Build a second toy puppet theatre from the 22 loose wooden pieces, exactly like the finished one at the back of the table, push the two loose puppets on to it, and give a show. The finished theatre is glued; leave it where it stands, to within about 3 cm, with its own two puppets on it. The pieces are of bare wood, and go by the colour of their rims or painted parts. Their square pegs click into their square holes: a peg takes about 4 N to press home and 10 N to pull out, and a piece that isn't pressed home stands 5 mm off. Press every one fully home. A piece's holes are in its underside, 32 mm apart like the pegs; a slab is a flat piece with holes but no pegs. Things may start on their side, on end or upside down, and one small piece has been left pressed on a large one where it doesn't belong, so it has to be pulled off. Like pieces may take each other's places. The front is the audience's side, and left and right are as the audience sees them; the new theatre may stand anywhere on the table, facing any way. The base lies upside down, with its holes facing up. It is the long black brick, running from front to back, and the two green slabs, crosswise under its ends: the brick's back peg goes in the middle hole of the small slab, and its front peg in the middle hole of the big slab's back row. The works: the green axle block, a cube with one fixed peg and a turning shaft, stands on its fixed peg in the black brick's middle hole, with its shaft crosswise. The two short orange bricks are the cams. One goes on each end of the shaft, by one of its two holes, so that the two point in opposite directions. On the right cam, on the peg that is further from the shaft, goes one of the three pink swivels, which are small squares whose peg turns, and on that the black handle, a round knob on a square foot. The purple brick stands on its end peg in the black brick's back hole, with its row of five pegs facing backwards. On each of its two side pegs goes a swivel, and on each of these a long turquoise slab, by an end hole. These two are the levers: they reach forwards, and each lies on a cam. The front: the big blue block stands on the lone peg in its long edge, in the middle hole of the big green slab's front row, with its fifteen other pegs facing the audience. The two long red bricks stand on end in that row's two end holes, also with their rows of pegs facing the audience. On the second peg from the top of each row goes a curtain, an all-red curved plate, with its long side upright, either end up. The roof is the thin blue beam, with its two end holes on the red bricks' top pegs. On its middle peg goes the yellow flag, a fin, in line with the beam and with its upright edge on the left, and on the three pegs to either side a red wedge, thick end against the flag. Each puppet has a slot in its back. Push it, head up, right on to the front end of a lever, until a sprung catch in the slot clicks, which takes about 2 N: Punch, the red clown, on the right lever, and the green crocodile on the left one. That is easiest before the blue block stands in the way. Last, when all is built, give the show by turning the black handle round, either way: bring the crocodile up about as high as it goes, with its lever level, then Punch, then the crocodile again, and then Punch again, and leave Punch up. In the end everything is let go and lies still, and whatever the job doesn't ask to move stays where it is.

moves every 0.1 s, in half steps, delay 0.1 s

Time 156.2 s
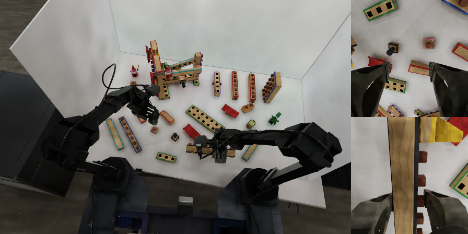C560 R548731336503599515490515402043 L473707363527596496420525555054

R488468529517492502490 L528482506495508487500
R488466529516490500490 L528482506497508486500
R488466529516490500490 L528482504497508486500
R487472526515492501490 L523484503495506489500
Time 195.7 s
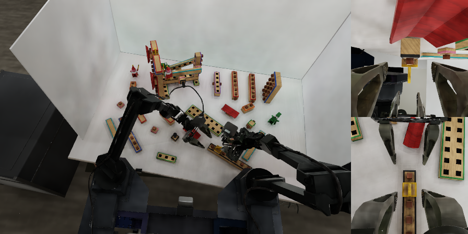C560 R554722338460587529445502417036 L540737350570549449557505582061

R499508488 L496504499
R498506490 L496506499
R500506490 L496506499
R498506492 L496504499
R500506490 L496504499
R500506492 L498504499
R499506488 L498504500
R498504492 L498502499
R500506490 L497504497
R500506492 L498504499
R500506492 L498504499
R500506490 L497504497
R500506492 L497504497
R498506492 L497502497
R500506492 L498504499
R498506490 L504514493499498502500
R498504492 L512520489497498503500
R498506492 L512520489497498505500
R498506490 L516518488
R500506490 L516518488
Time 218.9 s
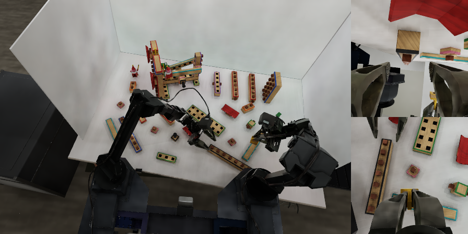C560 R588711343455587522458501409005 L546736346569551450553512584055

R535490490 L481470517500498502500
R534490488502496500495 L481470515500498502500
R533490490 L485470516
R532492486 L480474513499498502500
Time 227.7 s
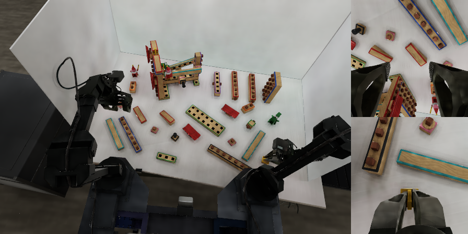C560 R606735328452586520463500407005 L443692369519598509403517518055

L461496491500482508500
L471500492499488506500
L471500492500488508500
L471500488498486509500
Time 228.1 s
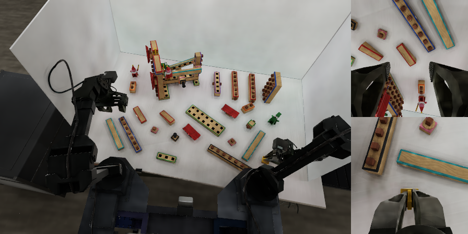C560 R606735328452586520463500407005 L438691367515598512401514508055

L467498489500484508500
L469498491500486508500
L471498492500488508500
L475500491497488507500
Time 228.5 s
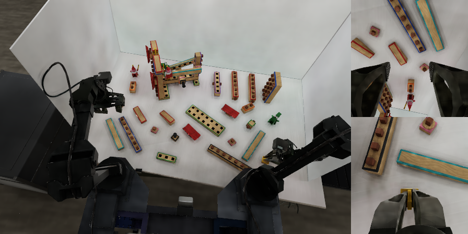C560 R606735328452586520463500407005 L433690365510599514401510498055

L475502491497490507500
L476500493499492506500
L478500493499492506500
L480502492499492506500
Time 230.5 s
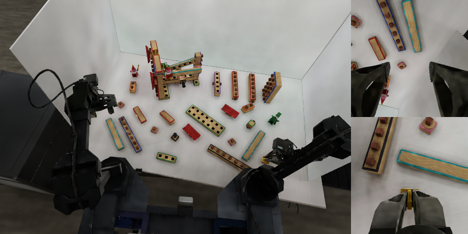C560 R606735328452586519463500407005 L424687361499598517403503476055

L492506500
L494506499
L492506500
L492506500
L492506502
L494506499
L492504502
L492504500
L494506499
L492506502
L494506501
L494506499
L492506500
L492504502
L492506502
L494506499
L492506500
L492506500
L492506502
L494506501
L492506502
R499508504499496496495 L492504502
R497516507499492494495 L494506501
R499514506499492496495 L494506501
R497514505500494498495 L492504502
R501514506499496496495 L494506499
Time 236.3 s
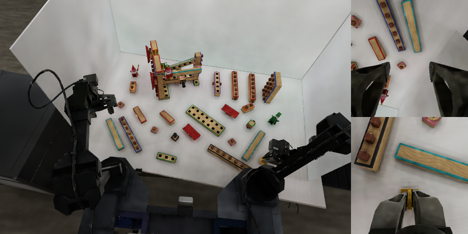C560 R606740329454587517466500406008 L424687360499599517403503475058

R503500503500498498518 L517506527495500497507
R505500505 L520502532497502497500
R505500505 L515500529
R503500503 L513500528500500498500
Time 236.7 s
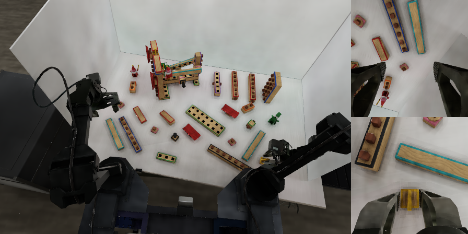C560 R606741328454588516467500406028 L427688363501599515404505473067

R507500504 L517500531500500498500
R505500505 L520502532497500497500
R505500505 L524502533499500496500
R505500503 L524504531499500496500
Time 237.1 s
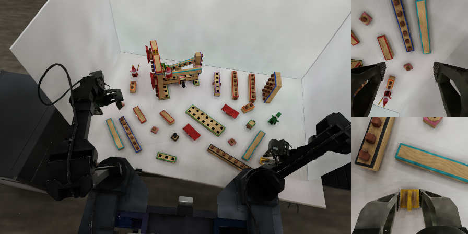C560 R606741328454588516467500406028 L431689366504599514405508471067

R507500504 L524504531497500497500
R505500503 L519504530
R511498502 L521504528498500499500
R518496500 L523504528500498498500
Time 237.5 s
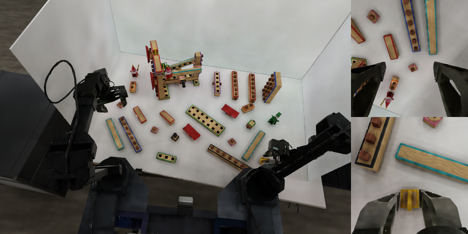C560 R606741328454588516468500405028 L435690370507599512406510468067

R524494496 L525504529500498498500
R526494496 L527504529498500499500
R528494496 L527504529498500499500
R528496498501504498500 L525504529498500499500
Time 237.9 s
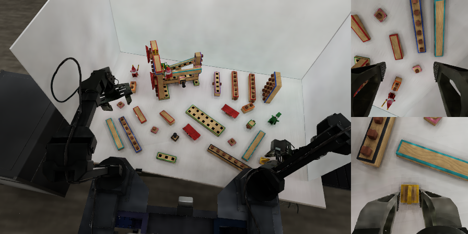C560 R608740328454588515469500405028 L440691373509599511407512465067

R528494498 L527506529497500497500
R524496496 L520504524
R522490499 L521504522500502498500
R520484499 L524506523500500500500
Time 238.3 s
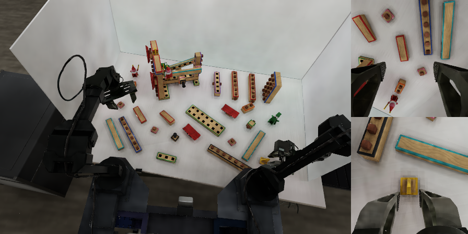C560 R611739327454588516467500405028 L444692375511599509408513463067

R523478501 L530508522498500499500
R525476500 L532508523498502499500
R527474502501502494500 L530508522498500499500
R527474502501502494500 L530506522498500499500
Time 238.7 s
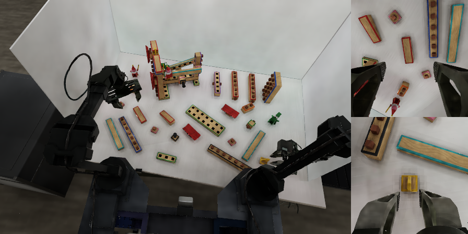C560 R613736326454587516468500405028 L449693377513599507409514460067

R527474500501502496500 L530506524498500499500
R525480500 L523506519
R519478504499506494500 L523508517498500500500
R514476507497508495500 L524508517498500500500
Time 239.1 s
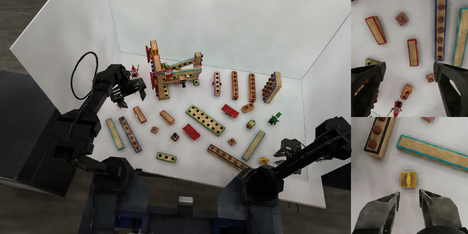C560 R615733326454588516467500406028 L454694379514599505411515458067

R512474509495506495500 L533510517498500499500
R511472510495506495500 L535508517498502499500
R509472512494504493500 L533508519498500499500
R509472510495504495500 L533508519498500500500
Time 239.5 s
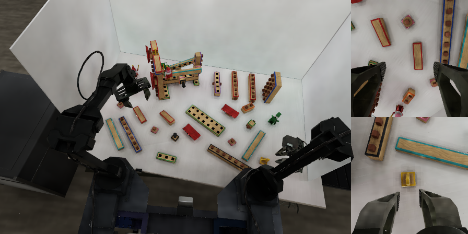C560 R615729326456589515462496408028 L459696380516599502412515455067

R511472512495504495500 L533510519498500500500
R509478510497504495500 L524506517
R509484510497504495500 L522508513498500500500
R509484512496506493500 L527508512498500499500
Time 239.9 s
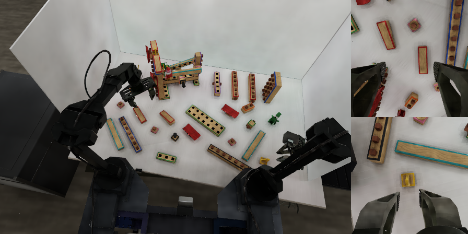C560 R615725327457590513458493409028 L464698381516599500413514452067

R509484514494508493500 L532512513
R509482512494508493500 L534512513498500500500
R509482514494506493500 L534510513498500500500
R511482514496508493500 L533512511498500500500
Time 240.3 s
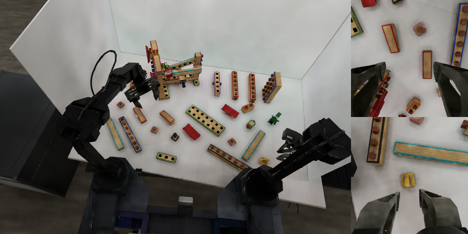C560 R615724328459591511453490412028 L469699382517598498415514450067

R508484515495508495500 L533512511498500499500
R509486512497506495500 L525508511
R509486514497504495500 L525508511498502500500
R509484514498506492500 L529510510
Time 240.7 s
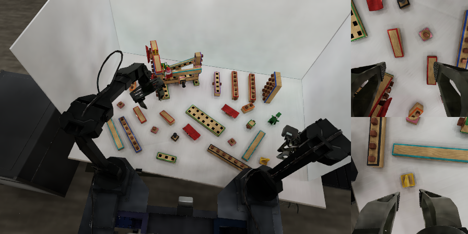C560 R615722328461592509449487415028 L474701382519598496416514447067

R510484516496508493500 L533512509498502500500
R510484516496508493500 L535514508498500500500
R508484515496508493500 L534512506496500501500
R508482515496508493500 L534514506496500501500
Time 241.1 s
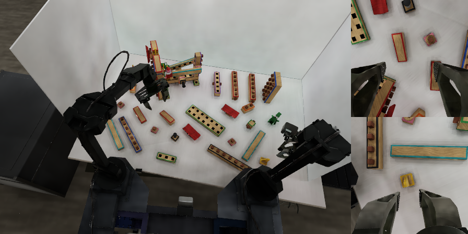C560 R615720329463593508444485419028 L479703382519598493417512445067

R509482514496508493500 L534514506
R509486514499506494500 L525508509500500500500
R509486514498506492500 L528508506500502500500
R509484514498508492500 L528510506498500500500
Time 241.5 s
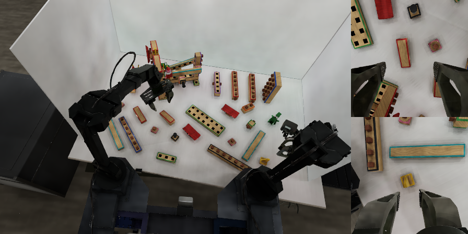C560 R614719330465593507439483423028 L484705382519598491418511443067

R508482517498508492500 L531514503496500501500
R510482516498508492500 L532514505
R506484517496508493500 L531514503498500500500
R508482519498508492500 L533514502
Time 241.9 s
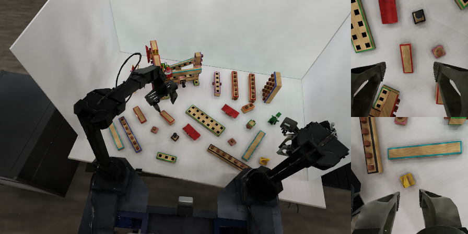C560 R614717331467594506434481427028 L489708381519597489420509441067

R508480517498508492500 L533516501498500500500
R508484515501506494500 L526510504
R508484515500506492500 L525508502499502502500
R508484517498508492500 L529512501499500502500
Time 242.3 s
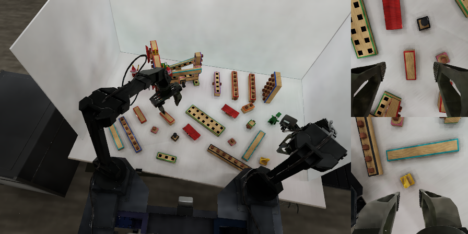C560 R614715332470595505430481432028 L493710380519597487421508439067

R508482517498508492500 L530514497499500502500
R508482517500508492500 L532516497498500500500
R506482517500508492500 L532514497498500500500
R506482517498510492500 L533514499498500500500
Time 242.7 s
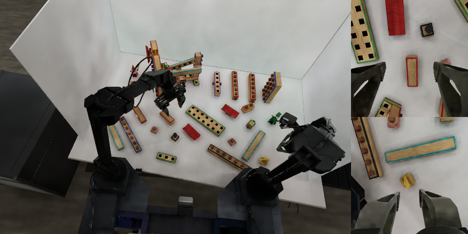C560 R613714333472596504425481437028 L498713379519597485423505437067

R506482517498510492500 L533514499498500500500
R508484517501506494500 L527512500
R508484517503506493500 L525514500499502502500
R506484515501508494500 L526514498
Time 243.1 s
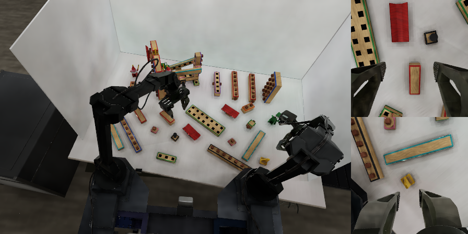C560 R613712334474597503421480442028 L503715378519597482424503435067

R506482517500508492500 L527518494499502502500
R506480519500510492500 L529518493498500500500
R506480519502510491500 L529520493
R506480517502510491500 L530518497500500500500
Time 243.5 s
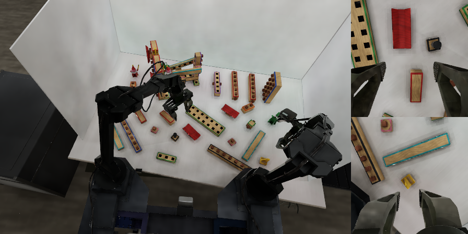C560 R612711335476597502417481448029 L507718376518596480425501434067

R508480519500510492500 L530516495499500502500
R506484517501506494500 L522512499
R506484517503506493500 L516516500
R506482519503508493500 L510524500
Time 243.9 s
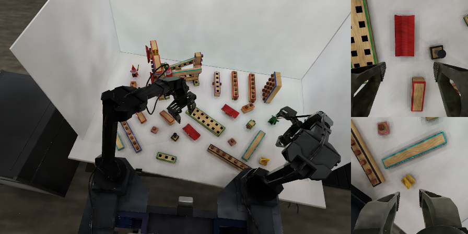C560 R612709336479598502413482453029 L510721374518596479426498432067

R506478519502510491500 L508530500
R504480518502510491500 L509534496500502500500
R505480519502510491500 L506536492
R504480518503510493500 L506538490499504502500
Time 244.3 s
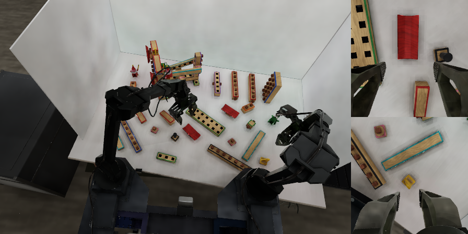C560 R611707336481598502410484460029 L512726374519596479427499431067

R502480518503510493500 L504538491
R506482517504506493500 L503526493
R505478521504508493500 L501526494
R503476520504514491500 L501532494
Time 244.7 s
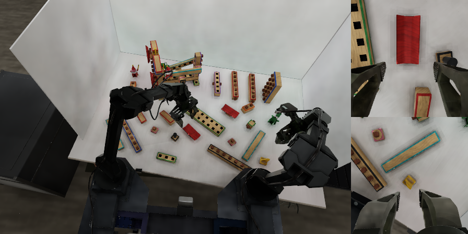C560 R610705337483599502407485466029 L513731373518596478428498431067

R501472522504518489500 L502536489
R500470525504518489500 L500538490
R503476520504512491500 L500528492
R501472522504516491500 L498518492
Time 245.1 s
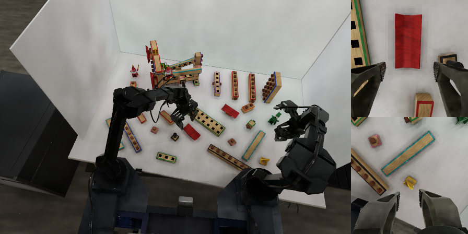C560 R609703339488599503403489477029 L514736373518596479428498431067

R500464525506524490500 L497510495
R496464526506524490500 L495508497500506502500
R498462525507524488500 L497506497500506502500
R496462526510524489500 L497506497
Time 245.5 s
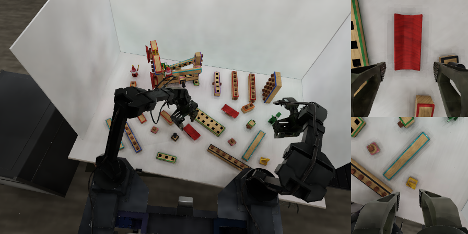C560 R607699340492600504401492492029 L514737372518596479428498431067

R495464524510524489500 L497506495
R501470520508516492500 L497506497
R501472520508514492500 L497506497
R499470521509516494500 L499504496500506502500
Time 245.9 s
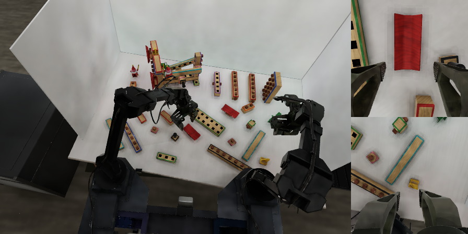C560 R606696341497600507400496506029 L514737372518596478428498431067

R497470521509516494500 L497504497
R499470521509516494500 L497504497500506502500
R500474518509512494500
R500474518509512494500 L498504499
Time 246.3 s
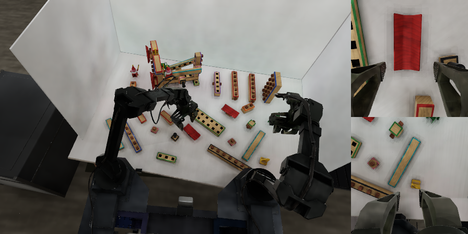C560 R604693342499600509401498516029 L514737372518596478428498431067

R498474519509510494500 L498504499
R500474518509510496500 L498504499
R498474519509510496500
R502476518509510496500
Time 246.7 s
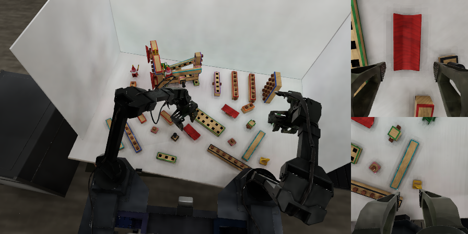C560 R603691343502599511403499524029 L514737372518596478428498431067

R500476518509508496500 L500504498
R500478518507508496500 L498504499
R500478518507508496500
R500476518507508496500
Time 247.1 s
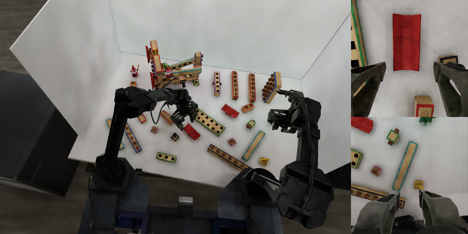C560 R602689343503599512405499530029 L514737372517596478427497431067

R500478516509508496500
R500476518509508496500
R500476518509508496500
R500476516509508496500
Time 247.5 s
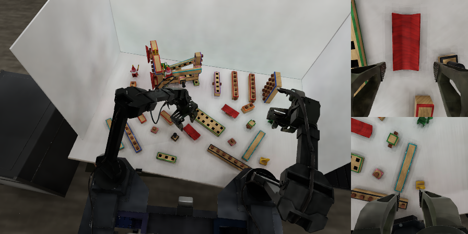C560 R602688344504599514407499536029 L513737372517596478427497432067

R504478516507504496500
R504482518507502496500
R504484516507500496500
R504484516505500497500
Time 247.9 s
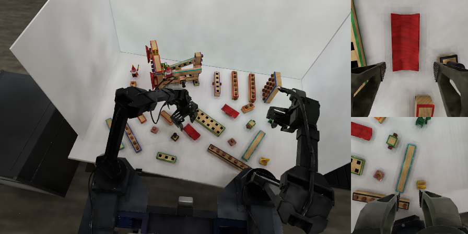C560 R601687344505599515408499539029 L513737372517596478426497433067

R504486518505500497500
R506488515
R504488516505498497500
R506486515505498497500
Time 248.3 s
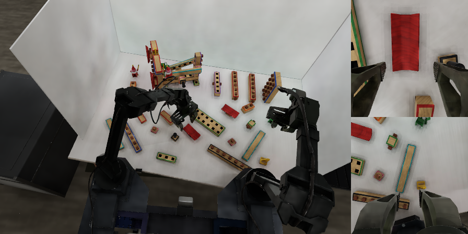C560 R601687344506599515408500539029 L513737372516596478426497433067

R504486516505498497500
R506486517505500497500
R504486518505498497500
R504486518508498498500
R504486516506500499500
R506488515
R506486515505500497500
R506488515
R506488515505498497500
R506488515
R506486517505500497500
R506486515506500499500
R506486515505498497500
R506486515506500499500
R506486515505498497500
R506488515
R506488515
R506488515 L501502506
R506488515 L504506509502500500500
R506488515 L506510515
R506486515506500499500 L506512517
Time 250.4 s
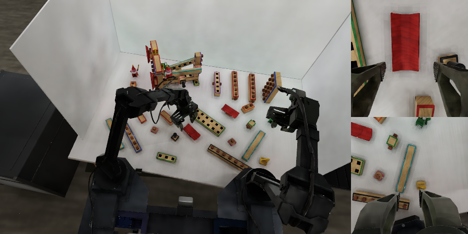C560 R601687344506599515408500539029 L514738372516596478426497433067

R504486516506500499500 L503508514
R506488515 L504508509
R506488515505500497500 L502510508
R508486517505498497500 L503510505
